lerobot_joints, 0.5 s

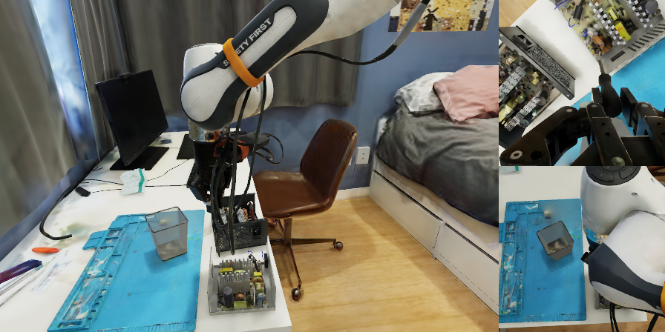R joints 18 20 10 -109 -4 129 0, 552 293 188, -1 1 -100, -52 86 1, 21. Camera -1 456 535, 83 -38 -40, -43 -90 -2
{"j1.pos": 18.1, "j2.pos": 19.8, "j3.pos": 10.3, "j4.pos": -108.7, "j5.pos": -4.3, "j6.pos": 129.1, "j7.pos": -0.2, "grip.pos": 24}

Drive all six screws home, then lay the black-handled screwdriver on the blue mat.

{"j1.pos": 18.6, "j2.pos": 20.7, "j3.pos": 9.8, "j4.pos": -110.0, "j5.pos": -5.4, "j6.pos": 131.3, "j7.pos": 5.5, "grip.pos": 0}
